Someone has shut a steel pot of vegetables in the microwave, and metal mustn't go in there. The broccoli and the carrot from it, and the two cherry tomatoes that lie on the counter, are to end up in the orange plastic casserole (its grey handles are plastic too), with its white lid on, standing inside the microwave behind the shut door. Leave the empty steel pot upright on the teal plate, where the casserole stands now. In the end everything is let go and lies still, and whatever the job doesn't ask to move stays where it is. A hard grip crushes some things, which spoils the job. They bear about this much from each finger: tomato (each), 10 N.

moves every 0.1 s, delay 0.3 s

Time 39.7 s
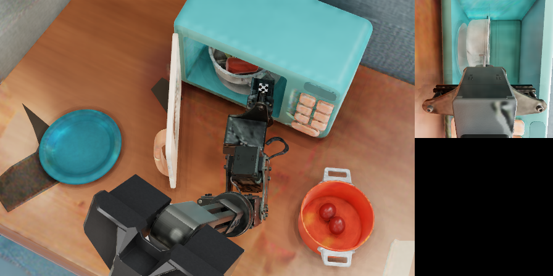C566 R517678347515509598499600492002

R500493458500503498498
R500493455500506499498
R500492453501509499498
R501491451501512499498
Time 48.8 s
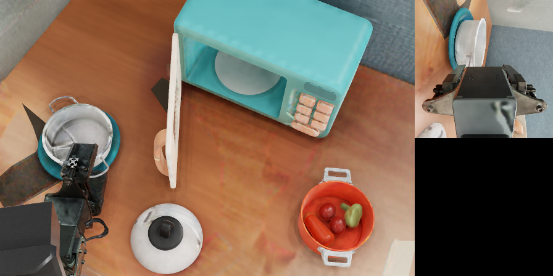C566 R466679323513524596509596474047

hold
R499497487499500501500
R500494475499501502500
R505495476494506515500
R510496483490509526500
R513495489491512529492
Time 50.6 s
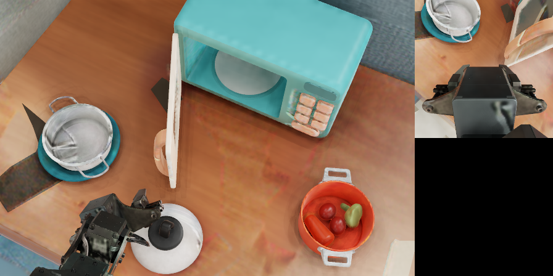C566 R478676308509582557403521485034

R514498495479523512500
R514499495478523510500
R514500494477522508500
R512499496482517505500
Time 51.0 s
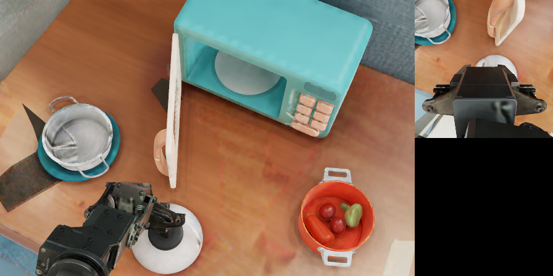C566 R483674306505595530401500516033

R509499497487513503500
R505500498493507501500
R504500499
R503500498
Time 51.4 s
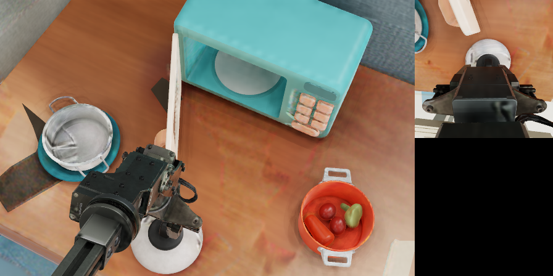C566 R487674305499600503409498542033

R502500498
R503500499
R503500499
R502500498
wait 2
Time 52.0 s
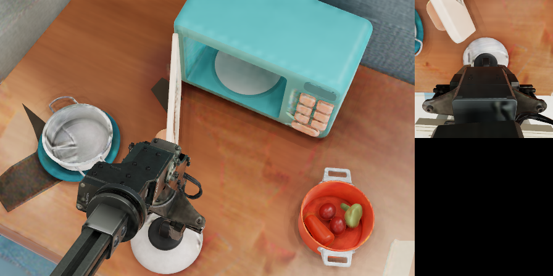C566 R488674305499600501410499543033

hold
R500509499
R500518498
R499519499
R498518496
R499511498
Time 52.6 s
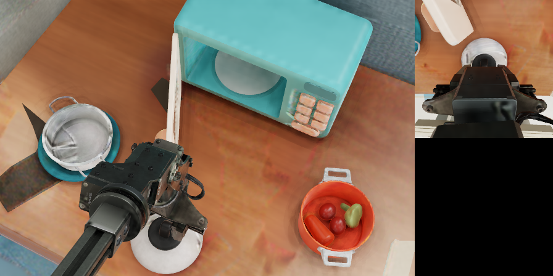C566 R488677305500600502410499544033

R499505498
R499502499500500501466
R499502499500500501466
R499502498499499500481
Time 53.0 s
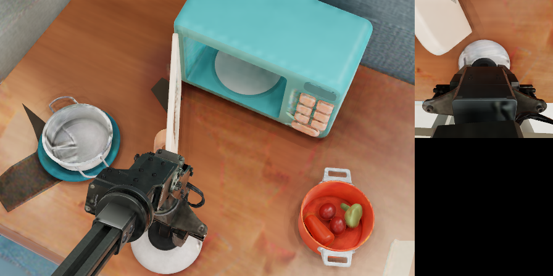C566 R488681305500600501410499544033

R499502499500499500488
R499502499500500500488
R499502499500500500488
R499502499
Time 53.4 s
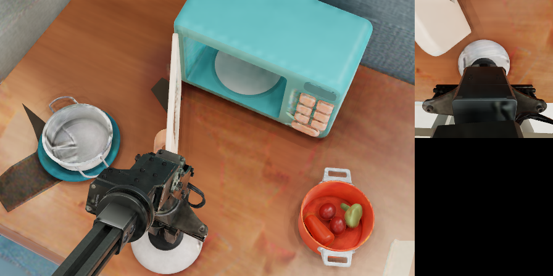C566 R488681305499600501410499544012

hold
R499489501
R499477502501500500490
R514466504
R530459508504500499490
R546469509504501499490
R554481508502502500490
R557486508501504500490
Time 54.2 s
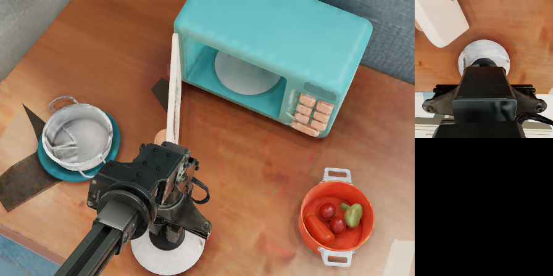C566 R493672304498600498410499544012

R557489506500504500490
R557486507501503500490
R557487507
R548495506
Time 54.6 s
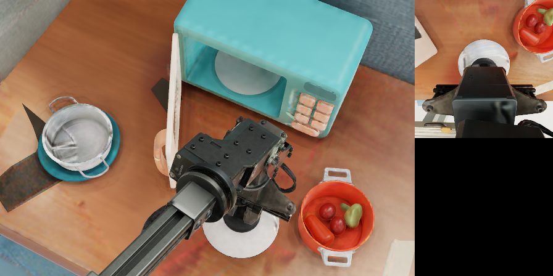C566 R515666306499600500411499545012

R540504505501502500490
R520511503
R505514501
R500508501
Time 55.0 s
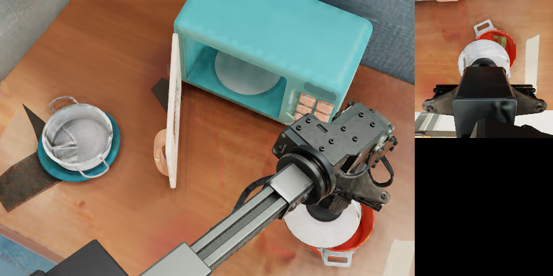C566 R535665308499600500412499547012

R498501502
R499497502
R499497502
R499498502
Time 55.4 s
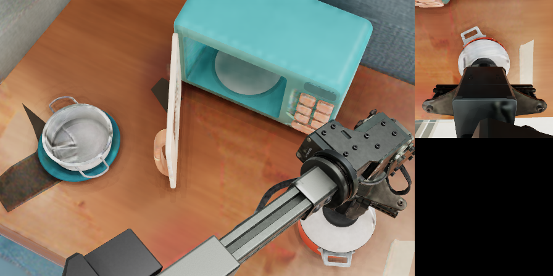C566 R537668307499600500412499548012

R499497502
R500498501
hold
R500502502499500500490
R500505504498500499490
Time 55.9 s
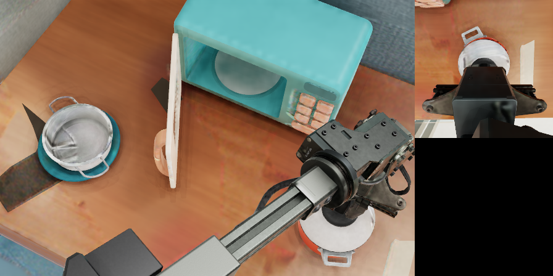C566 R537668308498600500412499548012

R501504502
R501503501498500500490
R501501500499500500516
R502499500499501499516
R502499500499501499513
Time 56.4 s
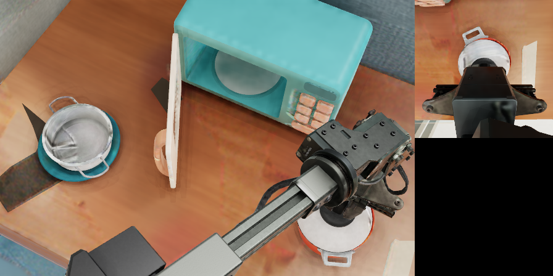C566 R536670308497600499412498547012

R502499500
hold
hold
hold
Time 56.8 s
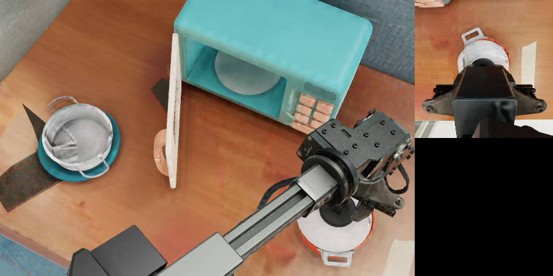C566 R537670308498600499412499548027

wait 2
R500489498501497498500
R500478497502495496500
R497483492507486487500
R495492487512477477500
